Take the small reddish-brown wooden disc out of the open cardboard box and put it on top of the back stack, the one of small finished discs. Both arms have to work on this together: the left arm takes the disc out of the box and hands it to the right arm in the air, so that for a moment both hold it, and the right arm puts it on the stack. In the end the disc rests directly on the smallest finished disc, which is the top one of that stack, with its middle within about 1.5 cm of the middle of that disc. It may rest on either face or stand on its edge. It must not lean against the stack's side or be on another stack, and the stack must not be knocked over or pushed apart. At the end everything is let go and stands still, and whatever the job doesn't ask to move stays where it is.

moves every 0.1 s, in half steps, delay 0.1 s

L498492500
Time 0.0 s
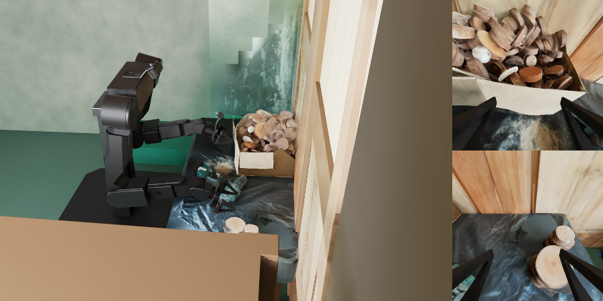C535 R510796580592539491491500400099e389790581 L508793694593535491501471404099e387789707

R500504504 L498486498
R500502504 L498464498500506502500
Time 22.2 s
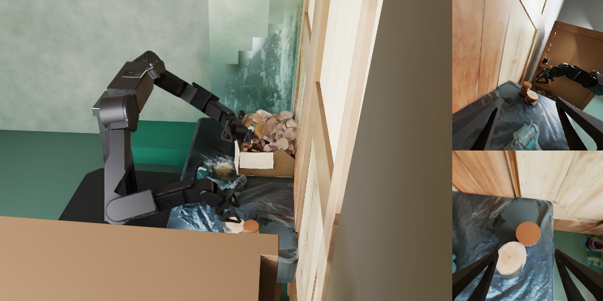C535 R512789554570571502503500400084e405759527 L516763641524495403407469479084e463753750

hold
hold
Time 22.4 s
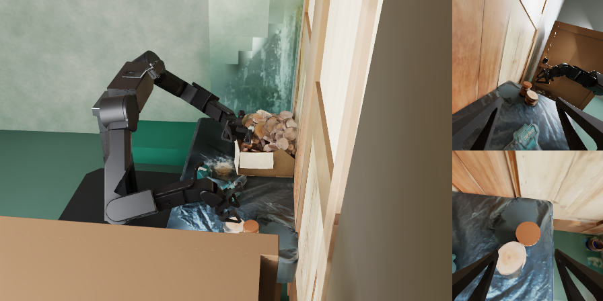C535 R512788554570571502503500400084e405759527 L516763641524495403407469479084e463753750

hold
hold
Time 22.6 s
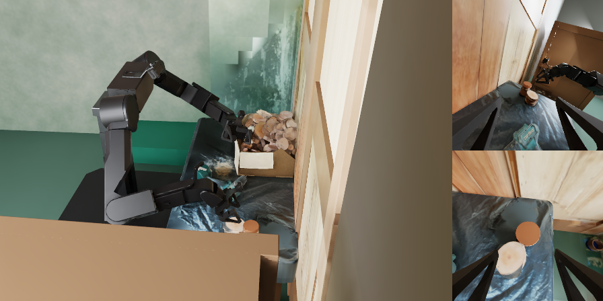C535 R512788554570571502503500400084e405759527 L516763641524495403407469479084e463753750

hold
hold
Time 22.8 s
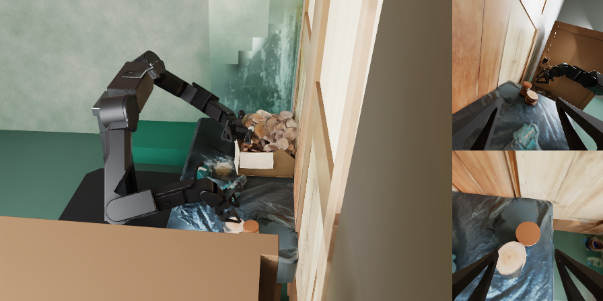C535 R512789554570571502503500400084e405759527 L516763641524495403407469479084e463753750

hold
hold
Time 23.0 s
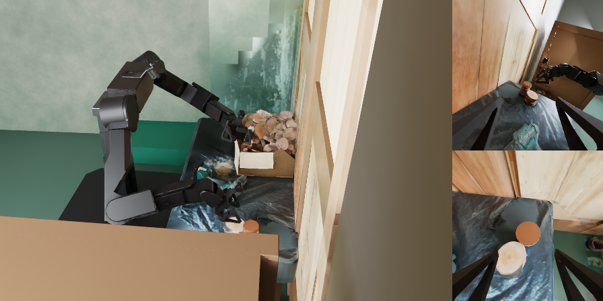C535 R512789554570571502503500400084e405759527 L516763641524495403407469479084e463753750

done
